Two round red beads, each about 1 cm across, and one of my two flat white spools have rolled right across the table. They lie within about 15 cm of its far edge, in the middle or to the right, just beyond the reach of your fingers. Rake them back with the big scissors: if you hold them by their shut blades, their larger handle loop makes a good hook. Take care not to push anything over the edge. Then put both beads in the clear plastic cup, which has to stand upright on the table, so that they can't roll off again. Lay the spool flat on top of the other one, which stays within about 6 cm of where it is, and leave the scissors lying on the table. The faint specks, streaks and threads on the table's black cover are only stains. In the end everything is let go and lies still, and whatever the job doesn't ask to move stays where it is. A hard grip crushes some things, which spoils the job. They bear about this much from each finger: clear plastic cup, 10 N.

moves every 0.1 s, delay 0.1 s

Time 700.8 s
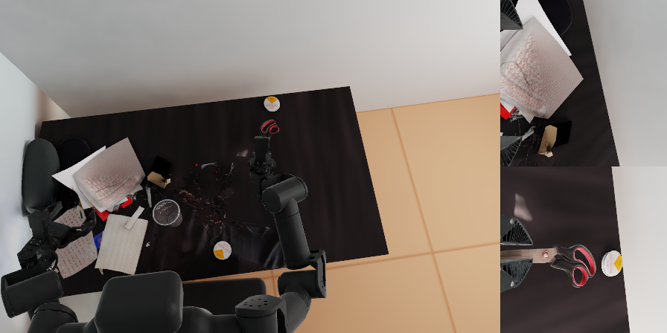C573 R511821364504575566600499496016e534777250 L364795312520558579597500476108e373783191

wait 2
R501499508
R501498517
R502497533
R502499545
R501499550
R500500549
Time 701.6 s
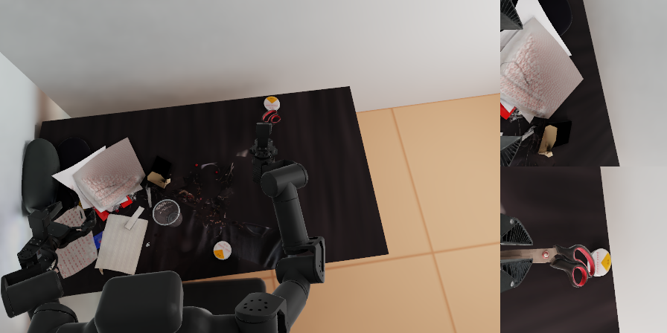C573 R513822378504575565600498496016e531772260 L364795312520558579597500476108e373783191

R500501548
R501501547
R500504536
R499507526
R498513513
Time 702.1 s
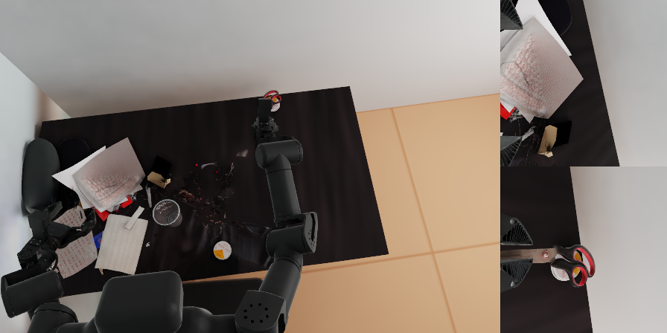C573 R514824399504575566600499496016e524760277 L364795312520558579597500476108e373783191

R497514504
R497512501
R497509500
R497504495
R497502490
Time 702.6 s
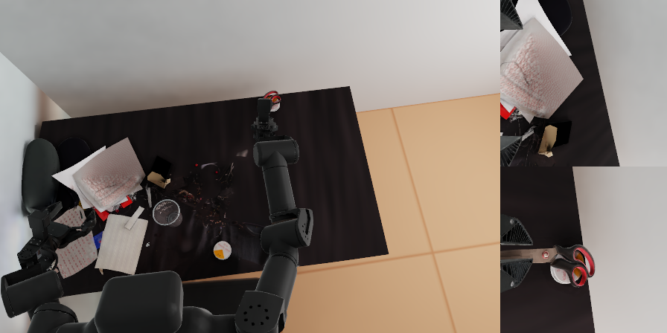C573 R514830401504575566600498496016e521759279 L364795312520558579597500476108e373783191

R498504476
R498505466
R498506460
R498506459
R498505458
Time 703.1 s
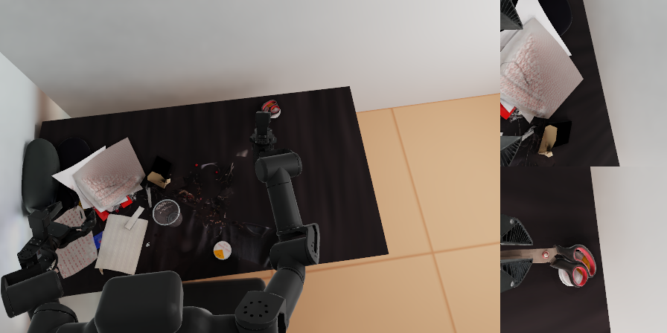C573 R512830388504575566600498496016e528769267 L364795312520558579597500476108e373783191

R498505458
R498505458
R498504457e504518463
R498504457e502516463
R497504458
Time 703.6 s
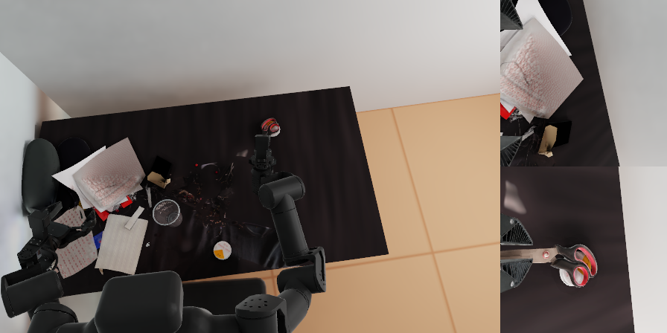C573 R512830368504575566600498496016e534777250 L364795312520558579597500476108e373783191

R497504458
R498503458
R499502461
R498501465
R499501476e498504479
